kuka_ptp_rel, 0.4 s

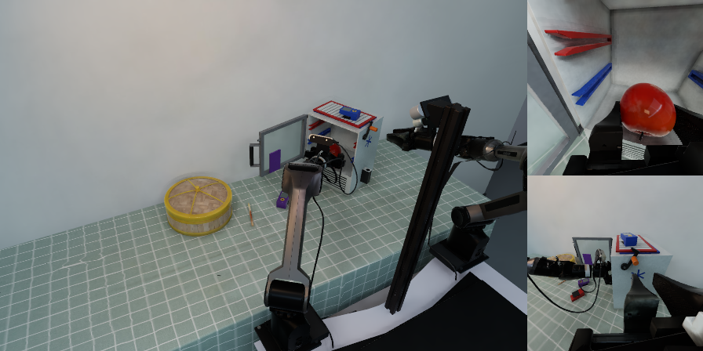R joints -17 54 -23 -73 -37 61, 299 -253 268, 92 35 -19, 35 -94 1, 29. L joints -40 137 -98 39 -28 -32, 480 -159 126, 55 -80 -22, -82 -57 0, 71. Camera -441 580 841, 73 -37 -58, -45 -89 0

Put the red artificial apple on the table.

R: GRIP(29.6)
L: PTP_REL {A1 3.41, A2 -6.43, A3 13.21, A4 -1.19, A5 -6.66, A6 4.14}
L: GRIP(67.2)
